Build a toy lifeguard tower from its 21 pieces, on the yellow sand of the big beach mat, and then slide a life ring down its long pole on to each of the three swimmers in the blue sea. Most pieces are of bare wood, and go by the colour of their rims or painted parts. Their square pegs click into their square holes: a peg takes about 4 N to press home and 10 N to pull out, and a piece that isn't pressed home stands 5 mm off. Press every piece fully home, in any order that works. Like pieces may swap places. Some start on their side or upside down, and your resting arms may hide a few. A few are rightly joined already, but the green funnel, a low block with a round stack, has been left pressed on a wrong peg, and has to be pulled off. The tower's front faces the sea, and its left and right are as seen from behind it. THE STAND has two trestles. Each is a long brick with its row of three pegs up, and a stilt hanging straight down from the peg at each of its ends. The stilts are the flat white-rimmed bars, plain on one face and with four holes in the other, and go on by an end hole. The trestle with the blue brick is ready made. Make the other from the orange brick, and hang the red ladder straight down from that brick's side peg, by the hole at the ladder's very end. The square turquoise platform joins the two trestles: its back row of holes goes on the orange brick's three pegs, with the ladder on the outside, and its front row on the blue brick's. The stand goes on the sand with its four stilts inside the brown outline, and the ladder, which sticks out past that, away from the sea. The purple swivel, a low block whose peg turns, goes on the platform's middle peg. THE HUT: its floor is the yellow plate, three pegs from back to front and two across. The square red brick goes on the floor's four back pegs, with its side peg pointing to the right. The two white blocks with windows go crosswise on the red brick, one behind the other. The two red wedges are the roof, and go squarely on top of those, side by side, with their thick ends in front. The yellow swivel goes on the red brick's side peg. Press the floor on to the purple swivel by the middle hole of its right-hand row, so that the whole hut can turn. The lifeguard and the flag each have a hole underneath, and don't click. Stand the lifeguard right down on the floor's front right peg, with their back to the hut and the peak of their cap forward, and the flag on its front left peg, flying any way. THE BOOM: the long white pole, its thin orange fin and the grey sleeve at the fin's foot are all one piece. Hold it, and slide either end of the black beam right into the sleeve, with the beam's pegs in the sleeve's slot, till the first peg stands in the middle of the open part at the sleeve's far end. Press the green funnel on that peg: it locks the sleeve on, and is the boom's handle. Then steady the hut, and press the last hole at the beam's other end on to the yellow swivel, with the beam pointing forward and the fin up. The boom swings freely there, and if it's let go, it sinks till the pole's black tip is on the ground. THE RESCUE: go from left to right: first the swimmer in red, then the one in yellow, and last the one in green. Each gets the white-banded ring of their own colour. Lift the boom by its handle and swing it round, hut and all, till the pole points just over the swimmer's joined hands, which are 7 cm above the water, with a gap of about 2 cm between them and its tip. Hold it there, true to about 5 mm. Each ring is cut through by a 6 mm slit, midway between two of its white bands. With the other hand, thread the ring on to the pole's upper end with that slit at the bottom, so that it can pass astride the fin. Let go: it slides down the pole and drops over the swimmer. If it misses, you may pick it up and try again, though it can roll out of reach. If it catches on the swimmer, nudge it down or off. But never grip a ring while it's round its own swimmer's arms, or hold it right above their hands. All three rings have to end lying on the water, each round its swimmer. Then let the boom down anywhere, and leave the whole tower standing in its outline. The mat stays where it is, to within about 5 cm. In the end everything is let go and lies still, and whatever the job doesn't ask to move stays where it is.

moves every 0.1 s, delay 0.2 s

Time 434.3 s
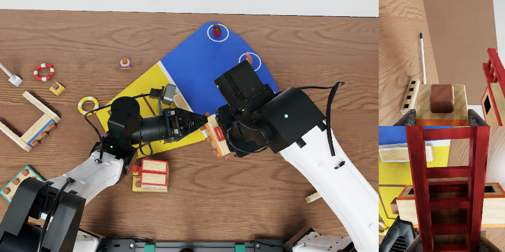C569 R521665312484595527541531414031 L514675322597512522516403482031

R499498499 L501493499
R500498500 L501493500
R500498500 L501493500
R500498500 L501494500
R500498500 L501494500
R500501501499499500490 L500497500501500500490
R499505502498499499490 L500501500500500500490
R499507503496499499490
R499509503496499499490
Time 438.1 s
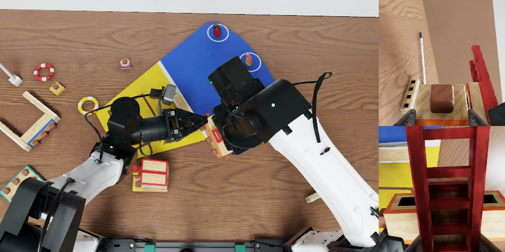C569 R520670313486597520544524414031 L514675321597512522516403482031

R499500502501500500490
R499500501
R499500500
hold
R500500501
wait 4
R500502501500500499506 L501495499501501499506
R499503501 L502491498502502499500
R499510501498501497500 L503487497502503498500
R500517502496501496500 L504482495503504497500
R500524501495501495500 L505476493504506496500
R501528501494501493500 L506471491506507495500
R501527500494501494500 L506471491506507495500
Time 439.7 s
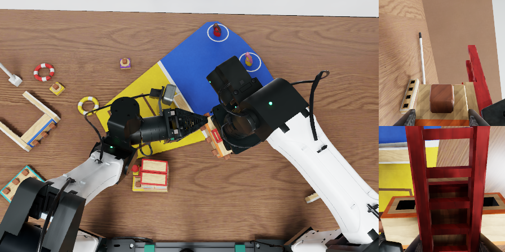C569 R520671313487597519545523413031 L514675321597512522516403481031

R502524499494501494500 L506471491506507495500
R502524499494501494500 L506471491506507495500
R502524499494500494500 L506471491507507495500
R501518499496500496500 L504479494505505497500
R500512499498500498500 L502486496504503498500
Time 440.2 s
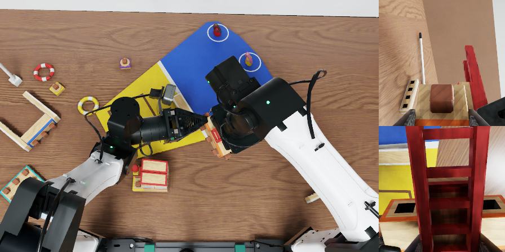C569 R520671313488597519545522413031 L514675322597512522516403483031

R501512499498500497500 L502485496504504498500
R501513499497500497500 L502485496504504498500
R501512499498501497500 L503485496504504498500
R500512499498500497500 L503485496504504498500
R501513499498500497500 L503485496504504498500
R501512499498501497500 L503485496504504498500
R501512499498500497500 L503485496504504498500
R501512499497500497500 L502485496504504498500
R501509499498500498490 L502490497503503498490
R501506499 L502494498502502499490
R500503499499500499490 L501497499501501500518
R500500501500500500490 L500500500500500500518
L499500501500499500512
L498502505500497501500
L492497504501496500500
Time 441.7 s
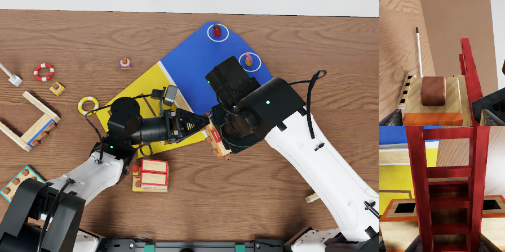C569 R520671313488598519545522413031 L514674320598511518515403482047

L488490502503496500500
L478492500503495500500
L470493498502496501500
R504504500 L467490506500493503500
R506505500500501496490 L470485515498491505500
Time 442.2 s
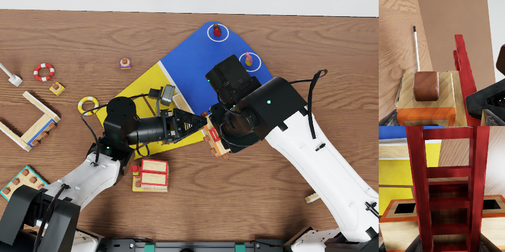C569 R519670313485597519545524414031 L511672319598511518514403481048

R505505499499501497490 L477484530492486509500
R504505498 L481484541489482513500
R503505498 L488498557484479519511
R503505498 L493514571481477525511
R503504498 L497536584478477533506
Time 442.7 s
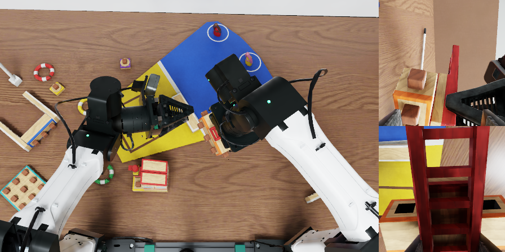C569 R519670314486597520545524414031 L504665324595524522524403500051

R503504498 L498554585476478539500
R503504498 L492563575479481546500
R503504498 L486566565481484551500
R503504497 L477570545483489555500
R503503498 L470572532484494557500
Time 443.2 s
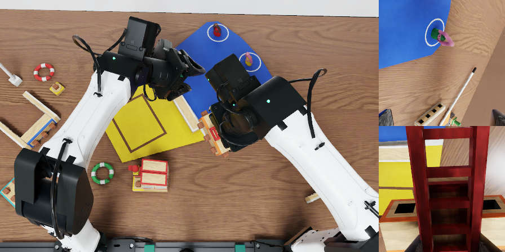C569 R519671314486597519545524414031 L509675350570568520558429540059

R503503498 L462570518487498554500
R502503498 L458565513490501549500
R502503498 L460558508494501538500
R502503498 L465551507497500527500
R502503498 L470539503498500520500
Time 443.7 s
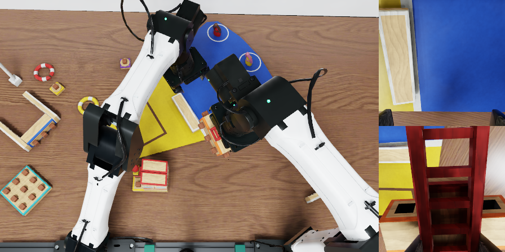C569 R520671314487597519545523414031 L505697356520598501584482551059

R502503498 L474533498496500516500
R502503498 L478529496495500514500
R502503498 L480526497496500512500
R501502499 L481526497495499511500
L482526496495499511500
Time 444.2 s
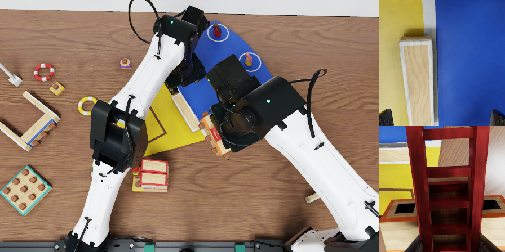C569 R520671314487597519545523413031 L501702357510600502586491550059

L482525496495499511500
L482525496495499511500
L482525496495499511500
L482525496495499511500
L482525496495499511500
L483523496496499510500
L487516498497500507500
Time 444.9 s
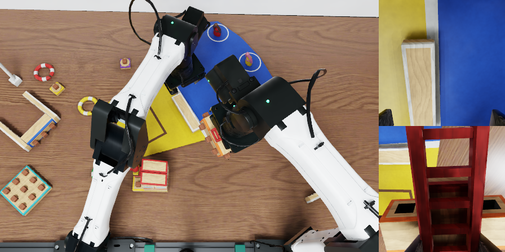C569 R520671314487597518545522413031 L500704358507600502586493550059

L491507499499500505500
L494501501
L495501501
L495501501
L496501501
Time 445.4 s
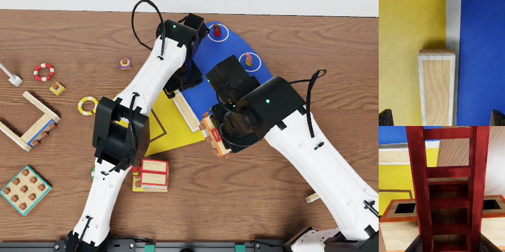C569 R520671314488598518545522413031 L498709357501600499587500550059

L496500501
L496500501
L496500502
L496500502
L496500502
L496500502
L496501502
L496501502
L497500501
L497500501
L497505501
L496509502
L495518501
L495523502
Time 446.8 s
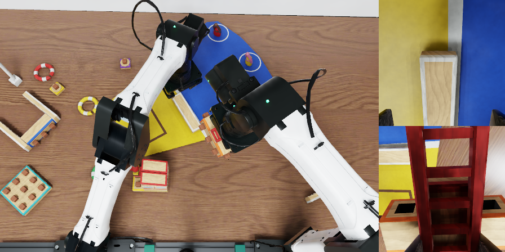C569 R520671314488598518545522413031 L497709356500600499587500550059

L495526500
L496525499
L496520500
L496516500
L497510501
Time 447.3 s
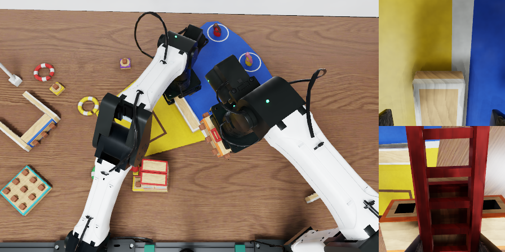C569 R520671314488598518545522413031 L497720356500600498587501550059

L496507501
L497504502
L497504501
L497503501
L497503501
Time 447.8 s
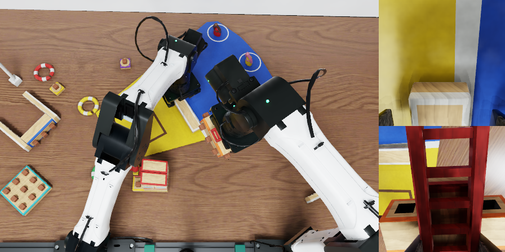C569 R520671314488598518545522413031 L497723356500600499587501549059

L497503501
L497503501
L497503501
L497502502
L497503502
L497502501
L497502501
L497502501
L497502501
L497501501
L497501501
L497501502
L497501502
L497501502
L498501502
L497501502
L498501501
L498501501
L498501501
L498501501
L498501501
L498501501500500500460
L498500501500500500460
L498500501500500500461
L498500501500500500470
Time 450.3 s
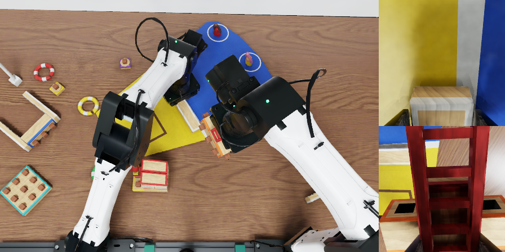C569 R520672314488598518545522413031 L497723356499600499587501549035

L498500501500499500470
L498500501500499500470
hold
hold
hold
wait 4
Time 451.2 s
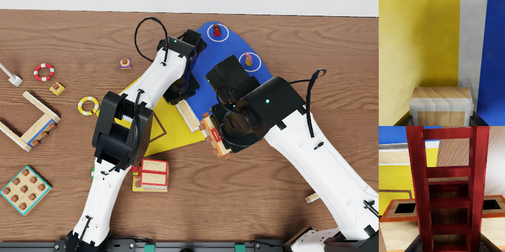C569 R520672314488598518545522413031 L496723357499600499587501549031

hold
L502484503502500499490
R500500499 L503468506505500498490
L503454505506501498490
L504443504507501497490
L503432491508505497490
L503422479509507496490
L500413463511512495490
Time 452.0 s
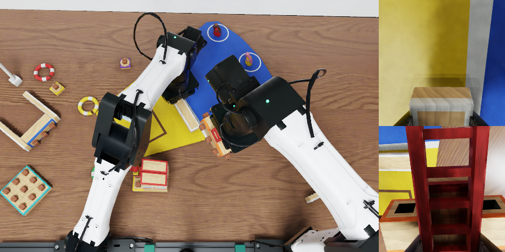C569 R520672314488598518545522413031 L495718355498600496587504549031

L496414452513515495490
L499418446515522495490
L503422445517527495490
R499508493500496498490 L507423446520534495490
R499516487499492496490 L509424445522539495490
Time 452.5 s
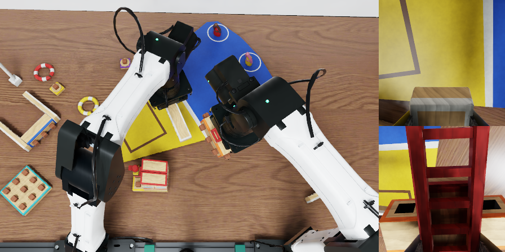C569 R520672313488598518545522413031 L491691338502600506593496537031

R502531477497483494490 L507437451520538497490
R503538471496475494490 L504450457518535499490
R498543486499466498490 L503483474507525502490
R488543505502461504490 L504509488499517505490
R477531528510454512490 L505519496495511506490
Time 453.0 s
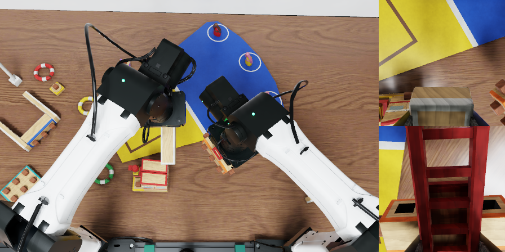C569 R522685306494599510558511419031 L492667320515595526599486494031

R472524541516450516490 L506519497494507505490
R473514548523447517490 L505510496497505502490
R476509545527446515490 L504502495499504500490
R480504542531447511490 L504497495500504500490
R483501540535448508490 L505496495501504499490
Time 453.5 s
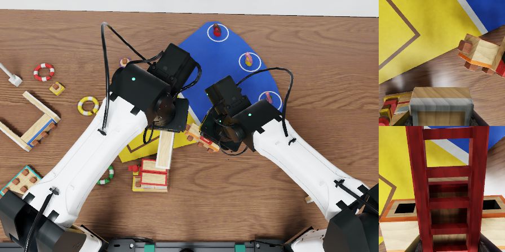C569 R514697323470592526585538464031 L492674320511597519599492486031

R488497537539450504490 L505496495501503499490
R492494534542452502490 L504496495501503499490
R496492530544455498490 L504496495501503499490
R499490528546457496490 L504496495501503499490
R502488524549460493490 L504496495501503499490
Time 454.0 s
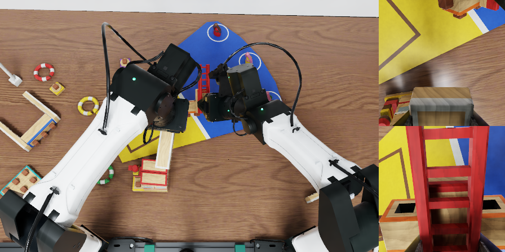C569 R512696343444570545583543536031 L492674320511598519599492485031

R504486521551463492490 L504496495501503499490
R507485515552466489490 L504496495
R509486512552468487490 L503495497
R512486508553471484490 L501495498
R513485506554474483490 L501495498
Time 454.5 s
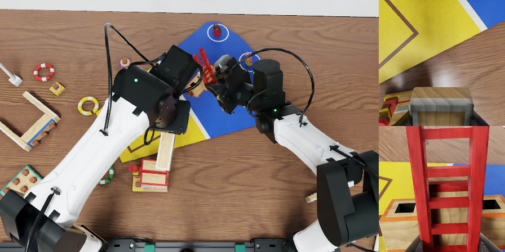C569 R516691357430543557561494579031 L493674319511598519598492483031

R515485501554476481490 L501495498
R515486498555478480490 L501495498
R516488494555481478490 L501495498
R517489491555483477490 L501495498
R518489487555486476490 L501495498
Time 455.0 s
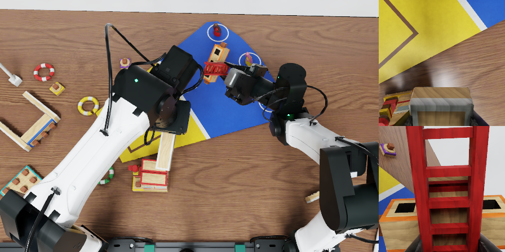C569 R525683362423518561532429562031 L493674319511598519598492483031

R518487485556487476490 L500495498
R504492477550486478490 L500496499
R491497470544485479490 L500497499
R470511458530481484490
R456519450519479489490
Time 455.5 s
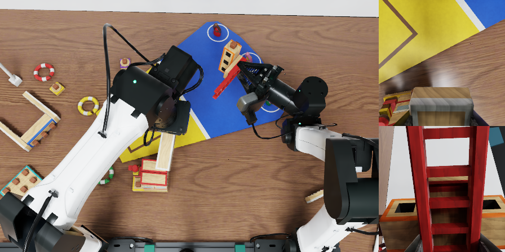C569 R532676359418501558501400502031 L493673319512597520598492482031

R443526439508475492490
R440529434502474494490
R447528432500475495490
R454525432499476496490
R469519447500482497490
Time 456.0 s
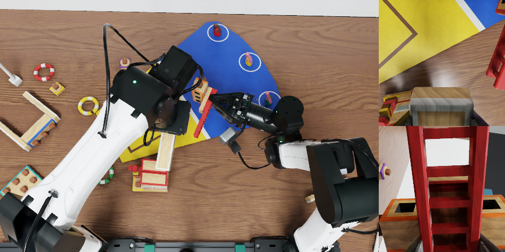C569 R513685339406505534490401487031 L493673319512597520598492482031

R481513461501486498490
R491506479502492499490
R495502487502494500490
R496499492503495501490
R496499493503495501490
